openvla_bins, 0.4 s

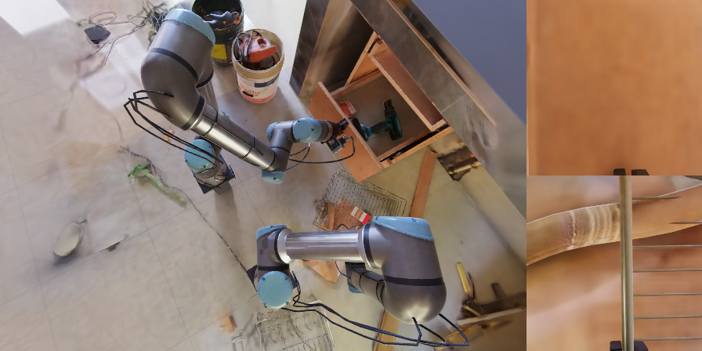R 458 345 1157, -1 27 96, 45 -86 24, 8. L 317 -181 914, 61 -14 78, -63 52 58, 7. Camera 1309, 1 -27 -96

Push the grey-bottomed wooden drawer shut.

128 128 128 128 128 128 1 140 121 127 128 128 128 19
